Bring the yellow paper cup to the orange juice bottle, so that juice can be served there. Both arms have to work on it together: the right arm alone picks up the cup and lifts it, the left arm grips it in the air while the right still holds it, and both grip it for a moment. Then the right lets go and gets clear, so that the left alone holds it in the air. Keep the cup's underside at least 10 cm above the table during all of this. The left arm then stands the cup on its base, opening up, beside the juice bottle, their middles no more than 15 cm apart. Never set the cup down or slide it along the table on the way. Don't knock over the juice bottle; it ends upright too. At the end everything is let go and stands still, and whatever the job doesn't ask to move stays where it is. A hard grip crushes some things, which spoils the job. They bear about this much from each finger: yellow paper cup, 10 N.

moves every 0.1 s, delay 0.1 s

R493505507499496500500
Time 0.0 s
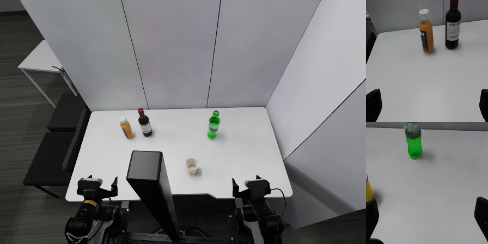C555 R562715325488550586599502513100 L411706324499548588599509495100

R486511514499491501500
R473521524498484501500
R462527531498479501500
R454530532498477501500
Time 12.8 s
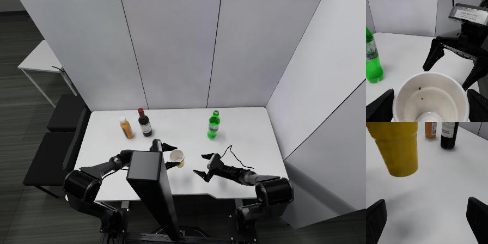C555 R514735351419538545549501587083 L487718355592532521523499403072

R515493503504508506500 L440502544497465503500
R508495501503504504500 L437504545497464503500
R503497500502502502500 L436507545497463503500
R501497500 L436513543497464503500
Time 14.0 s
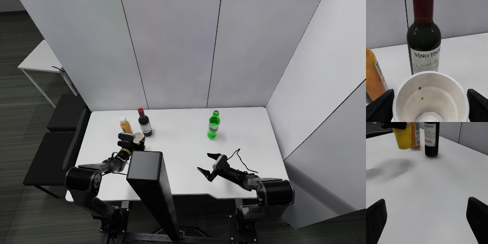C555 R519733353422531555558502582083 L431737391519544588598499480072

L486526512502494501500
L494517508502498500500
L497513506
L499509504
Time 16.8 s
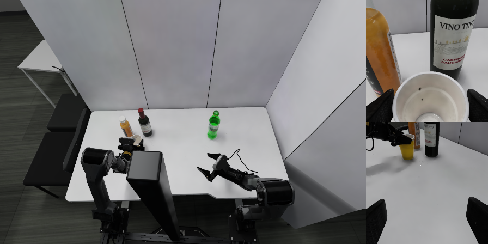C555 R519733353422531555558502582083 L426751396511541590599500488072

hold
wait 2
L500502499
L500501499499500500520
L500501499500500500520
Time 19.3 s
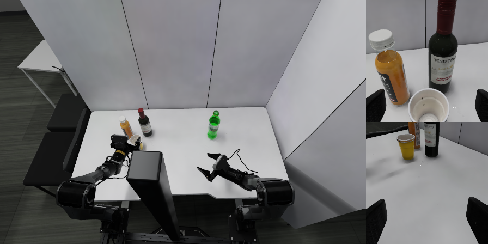C555 R519733353422531554558502582083 L425728386512541590599500486091

hold
hold
hold
hold
hold
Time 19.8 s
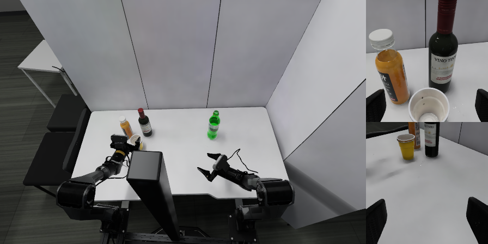C555 R519733353422531554558501582083 L425728386512541590599500486091

hold
hold
hold
hold
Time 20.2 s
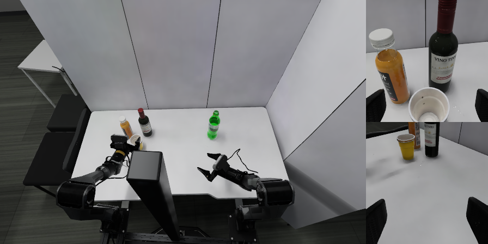C555 R519733353422531554558501582083 L425728386512541590599500486091

hold
hold
hold
hold
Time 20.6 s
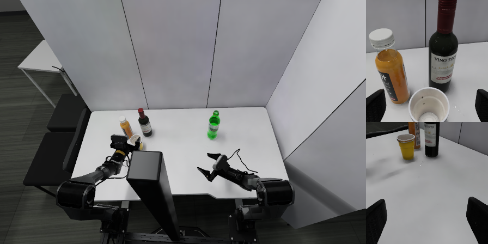C555 R519733353422531554558501582083 L425728386512541590599500486091

done
